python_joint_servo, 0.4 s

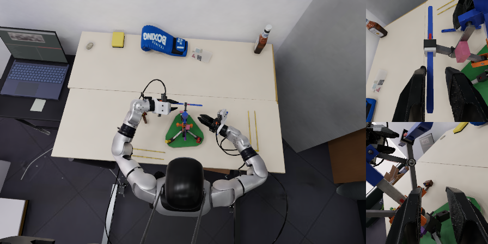R joints -46 -65 45 0 101 14 29, 341 -63 161, 49 87 -6, 69 -43 -59, 25. L joints -69 53 -34 18 -29 2 -65, 369 58 221, 28 -85 -45, -85 -1 -52, 20. Camera -13 14 1079, 33 1 -94, 6 -100 1
right.servo_j([-0.797, -1.134, 0.781, -0.004, 1.755, 0.243, 0.507])
right.gripper.move(0.025)
left.servo_j([-1.200, 0.931, -0.601, 0.309, -0.499, 0.037, -1.130])
left.gripper.move(0.020)

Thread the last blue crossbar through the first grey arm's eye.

right.servo_j([-0.548, -1.265, 0.592, -0.377, 1.789, 0.177, -0.020])
right.gripper.move(0.026)
left.servo_j([-1.197, 0.942, -0.592, 0.314, -0.504, 0.040, -1.126])
